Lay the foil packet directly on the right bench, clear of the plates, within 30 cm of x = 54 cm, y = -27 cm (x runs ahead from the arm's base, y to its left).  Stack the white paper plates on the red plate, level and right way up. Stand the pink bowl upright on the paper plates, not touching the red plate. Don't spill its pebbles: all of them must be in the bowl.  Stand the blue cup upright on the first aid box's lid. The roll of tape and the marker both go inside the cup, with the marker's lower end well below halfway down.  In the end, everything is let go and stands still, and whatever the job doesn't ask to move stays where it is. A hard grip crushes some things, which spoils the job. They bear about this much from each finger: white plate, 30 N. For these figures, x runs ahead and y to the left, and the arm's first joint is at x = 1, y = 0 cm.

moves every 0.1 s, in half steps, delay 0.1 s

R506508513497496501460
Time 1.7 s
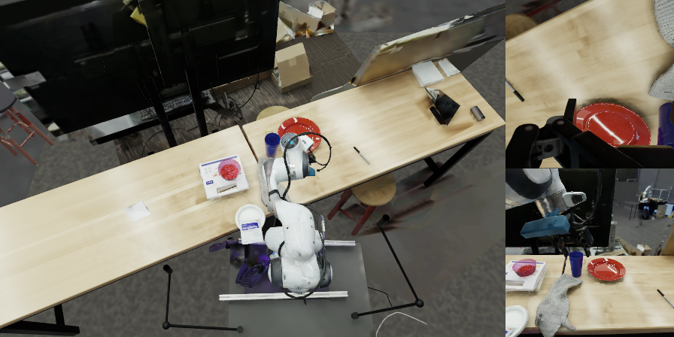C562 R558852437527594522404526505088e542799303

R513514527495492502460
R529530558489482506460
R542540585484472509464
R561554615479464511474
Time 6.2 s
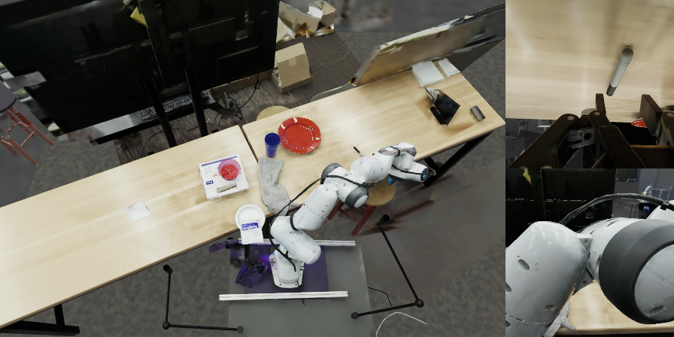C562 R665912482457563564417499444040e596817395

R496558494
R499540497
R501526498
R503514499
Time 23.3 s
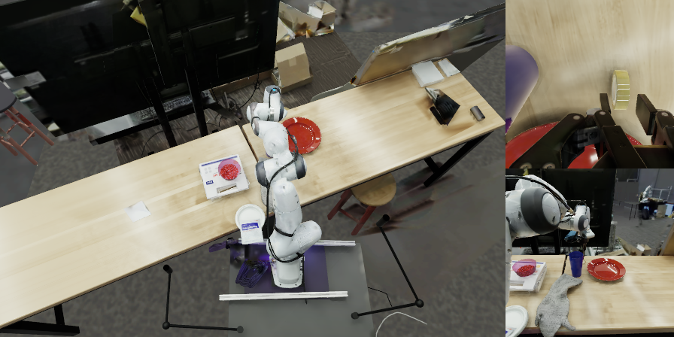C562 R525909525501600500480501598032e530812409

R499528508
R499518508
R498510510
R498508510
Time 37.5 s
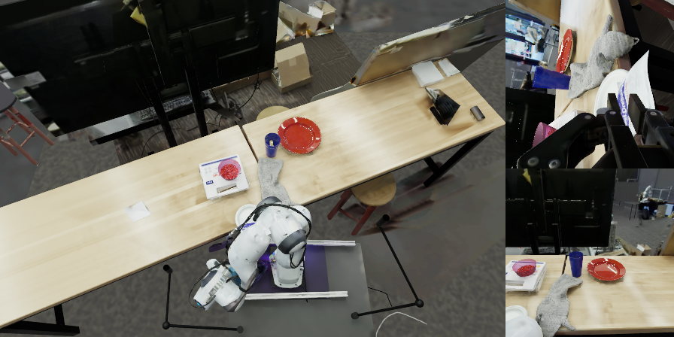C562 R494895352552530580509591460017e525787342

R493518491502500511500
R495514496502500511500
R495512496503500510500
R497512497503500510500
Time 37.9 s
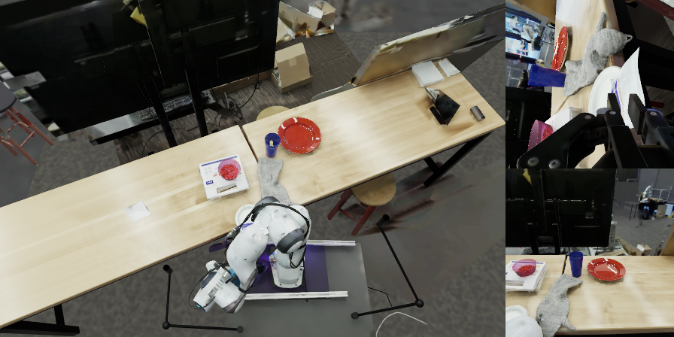C562 R494896351552531579507591459017e524788342

R496510499503498508500
R498506499502498505500
R497504501
R499502504
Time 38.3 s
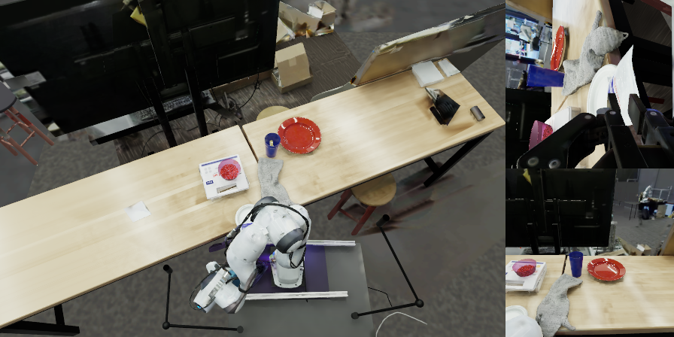C562 R493897350551532580504592460017e523788342

R498500506
R500500506
R500500506
R500500506
R498500506
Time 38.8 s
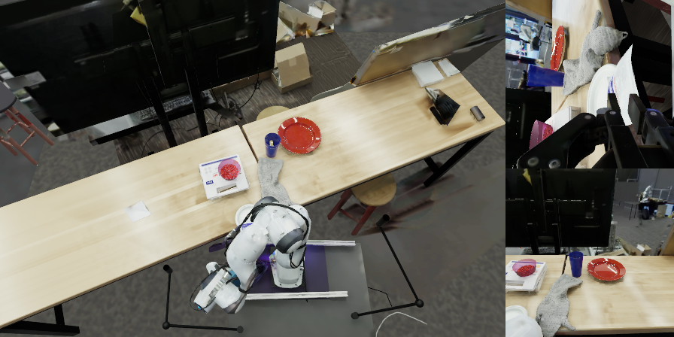C562 R493897350551532580504592460017e523788342

hold
hold
hold
hold
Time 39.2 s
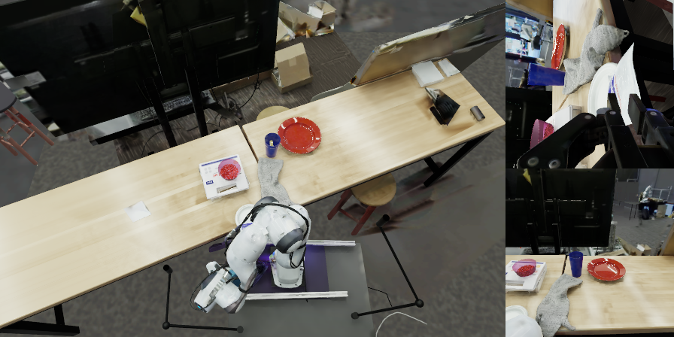C562 R493897351551532580504592461017e523788342

R502512507500500500527
R502526516498500499527
R508544529500500500525
R514558537500500500516
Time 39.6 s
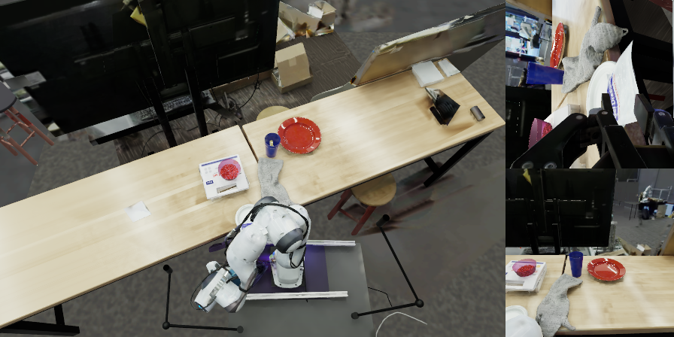C562 R493900352550533580504592460038e522788343

R518556541500502500506
R523548541
R524534539
R522524536
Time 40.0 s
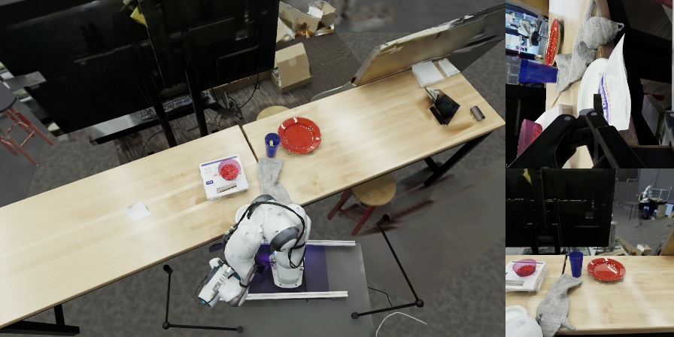C562 R496907358549532581505591460044e519789345

R520518531
R518514531
R513506522
R509502516
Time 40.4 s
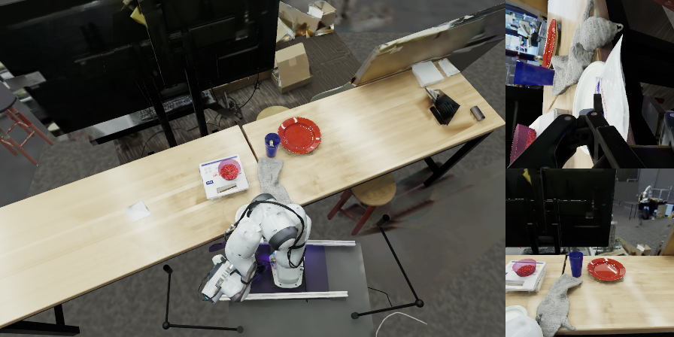C562 R498910362550532580506591460044e519789346

R502498511
R501496509
R499494508
R501494509
R500496506
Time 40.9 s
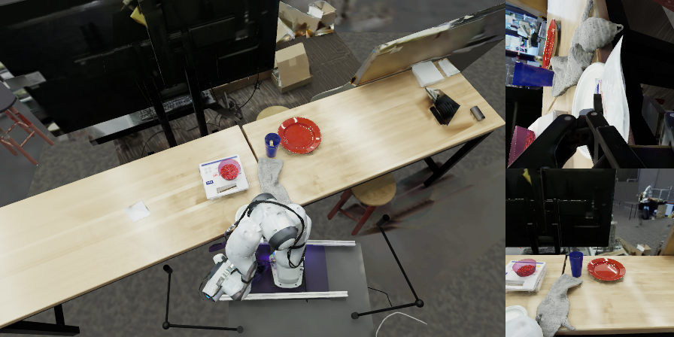C562 R499910363550532580505591460044e519789346

R500496504
hold
hold
hold
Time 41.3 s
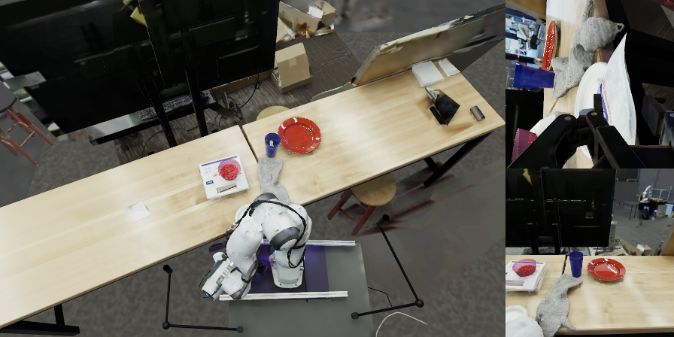C562 R499910364550533580504592460044e521788345

hold
hold
hold
hold
R501502498501500498460
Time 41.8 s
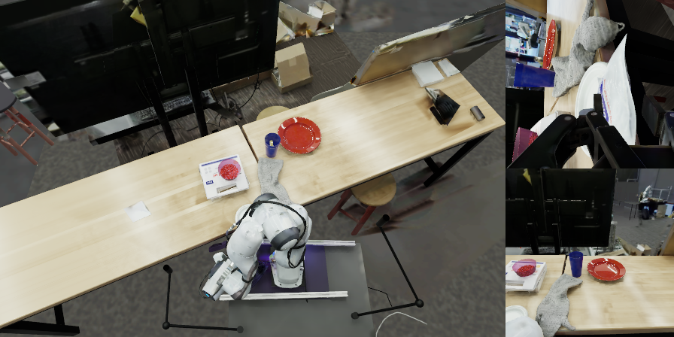C562 R499910364550533580504592460044e521788345

R501502498501500498460
R501502498501500498460
R501502498501500498469
R501502498501500498478
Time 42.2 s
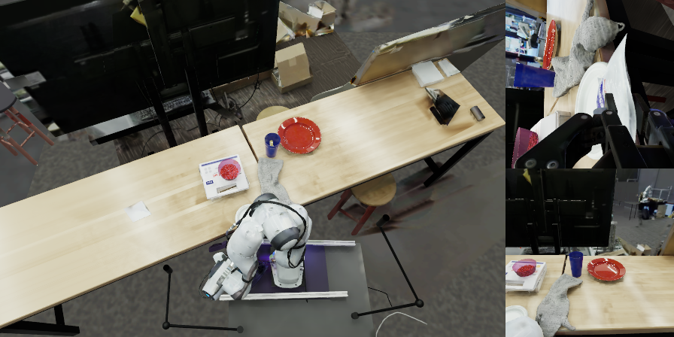C562 R499910364550533580504592460012e521788345

R501502498501500498488
hold
hold
hold
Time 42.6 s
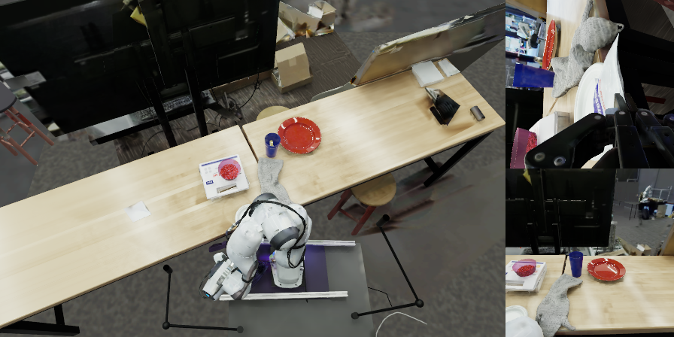C562 R499910363550532580505591460003e520789346

hold
R498496499
R496496500
R496496500
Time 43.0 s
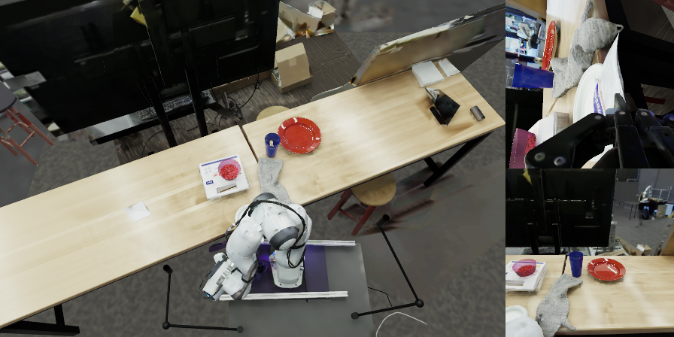C562 R499910363550532580505592460003e520789346

R494478504
R492464510
R490432522
R488406532
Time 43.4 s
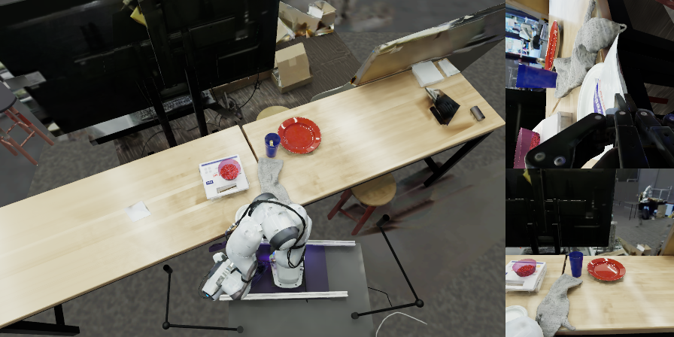C562 R498908364550531581504592462003e523788344

R507392560501520498497
R531390582506540496498
R559408608508560495498
R579430623509572493498
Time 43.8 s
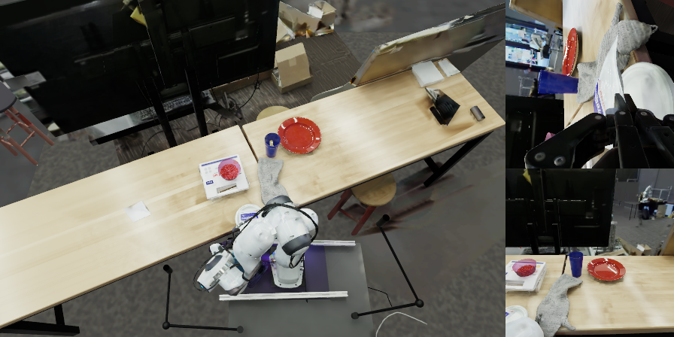C562 R499892375560525576501595468003e532786342

R598454630506572496498
R606466637505568498498
R615476636506558502498
R625480633505550504498
